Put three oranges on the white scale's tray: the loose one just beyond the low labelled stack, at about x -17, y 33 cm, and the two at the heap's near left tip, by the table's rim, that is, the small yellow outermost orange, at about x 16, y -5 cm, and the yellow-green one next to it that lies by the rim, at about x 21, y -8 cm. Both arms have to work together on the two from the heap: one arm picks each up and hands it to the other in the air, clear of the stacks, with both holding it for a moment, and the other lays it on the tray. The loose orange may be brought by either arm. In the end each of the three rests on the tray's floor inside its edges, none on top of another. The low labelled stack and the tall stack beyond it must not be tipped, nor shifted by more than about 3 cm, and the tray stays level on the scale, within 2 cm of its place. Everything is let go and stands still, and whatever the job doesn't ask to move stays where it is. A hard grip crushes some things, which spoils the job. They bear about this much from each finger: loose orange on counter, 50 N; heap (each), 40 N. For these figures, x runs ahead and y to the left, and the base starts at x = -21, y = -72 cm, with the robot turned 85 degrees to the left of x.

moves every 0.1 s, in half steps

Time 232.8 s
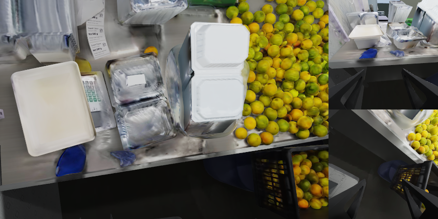C576 R609699178499581559576462553089e603693045 L483700194495534594600499505090e498691035 E500544

R498496492498484498500 L500484492500498500500 B500500502
R494484490498470496500 L501472482500496500500
R497480484498462494500e540500500 L501462480502496500500
R499480484498462492500e534498502 L501468476502496500500e491490476
R491482484498462496500 L501470476500494500500e487488475
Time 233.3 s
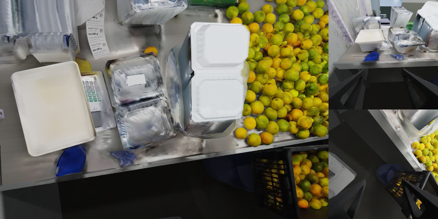C576 R608697174488582556558460571089e612692044 L482691191491532594600500509090e499690033 E500544

R489480483498462496500 L503468474500496500500
R497480484498462494500 L505466476502498500500
R501480484498462492500 L501466476500496500500
R497480484498460494500e591486514 L503470476500496500500
R497480484498462494500e599480516 L503466478502496500500e491490482
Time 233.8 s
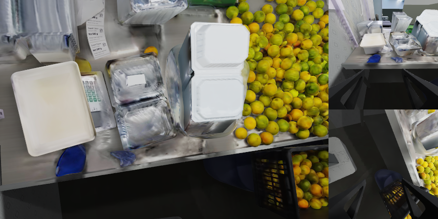C576 R606693170473584547529461587089e628690045 L482680186488530595599500513090e498688029 E500544

R501482484496464492500 L505472480500496500500e487492483
R501484488498470492500 L505476482
R498486492500476494500 L503482486500498502500
R498490496500486498500e564478511 L500494490
R498492496498488498500e571474513 L502498490
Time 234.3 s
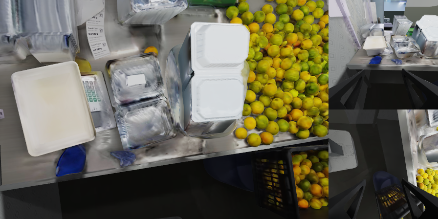C576 R605691166467586539509462592089e643686047 L483674184486529595599500515090e498687027 E500544

R504492498500486496500 L502496490e484496491
R502492496500486496500 L502492490500498500500e484496491
R498492496500486498500e548478512 L502494492
R498492496498486498500e559472515 L502496492
R502492496500488496500 L502496492
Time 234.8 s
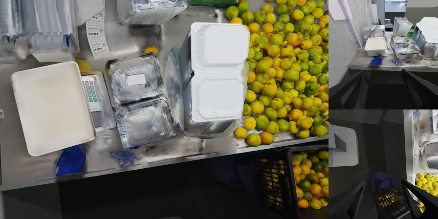C576 R606689165465587534498462593089e655681050 L483670182484528595599500516090e497687026 E500544

R502494500500494498500 L502502494
R498494502e512494507 L502506496
R498494502e512496507 L500510496
R500496504 L500510496
R500496504 L502510496
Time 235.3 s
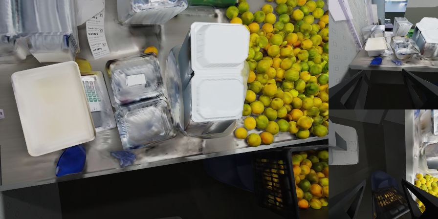C576 R606689165465587534496463593089e658679051 L483670182484528595599500516090e497686026 E500544

R498496504 L502508498
L500506498
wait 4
B505498501
B509496501
B514495501
B517493501
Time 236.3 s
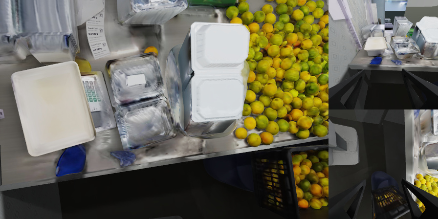C576 R606689166465587534496463593089e659679052 L483671182484529595599500516090e497686027 E500544

B518492501
B519492501
B519492501
B519492501
B519492501
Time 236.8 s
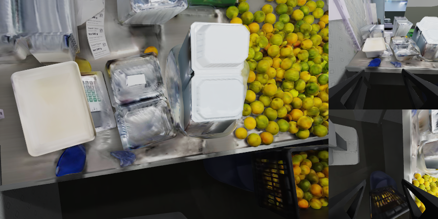C576 R608689172465587534496463593089e661679058 L485671188484529594599500516090e499686033 E500544

B519492501
B519492502
B519492502
B518491501
B518491501
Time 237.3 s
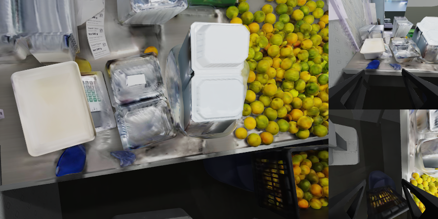C576 R609689178465587533496463593089e663679064 L486671194484529594599500517090e501686038 E500544

B518491501
B519492501
B519492501
B519492501
B519492501
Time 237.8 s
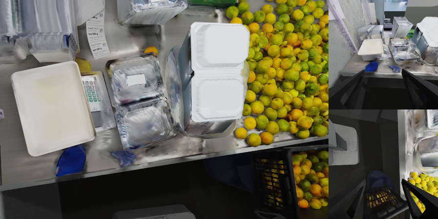C576 R611689184465587533496463593089e665679070 L488671199484529594599500517090e503686044 E500544

B519492501
B519492501
B519492501
B519491502
B519491502
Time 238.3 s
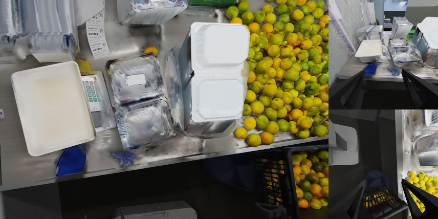C576 R613689190465587533495463593089e667679077 L490671206483529594599500517090e505686050 E500544

B518491501
B518492501
B518492501
B519492501
B519492501
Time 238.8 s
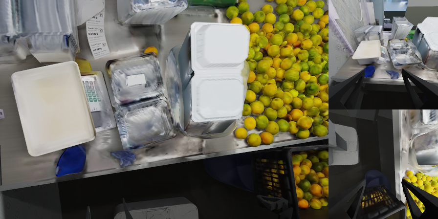C576 R615689196464587533495463593089e669679083 L492671211483529594598500517090e507686056 E500544

B519492501
B519492501
B519492501
B519492502
B519491502
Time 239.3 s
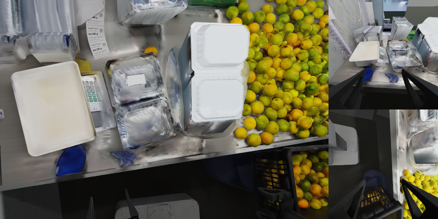C576 R617689202464587533495463593089e671679089 L494671217483529594598500518090e509686062 E500544

B519491501
B519491501
B519492501
B519492501
B518492501
